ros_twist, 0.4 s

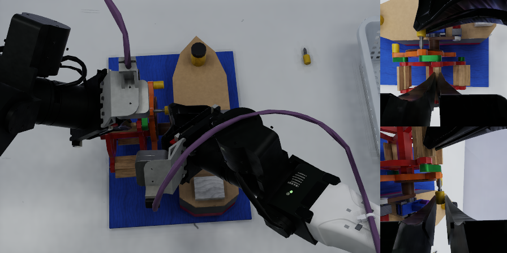R 296 29 175, 51 77 -38, 55 4 83, 12. L 275 98 188, 14 -76 -64, -99 -9 -12, 4. Camera 4 4 860, 37 0 -93, 2 -100 1

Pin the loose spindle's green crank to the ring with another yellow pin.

right_twist: {linear: {x: 0.001, y: -0.002, z: 0.000}, angular: {x: -0.01, y: 0.00, z: 0.00}}
right_gripper: {position: 0.000}
left_twist: {linear: {x: 0.000, y: 0.000, z: 0.000}, angular: {x: 0.00, y: 0.00, z: 0.00}}
left_gripper: {position: 0.000}
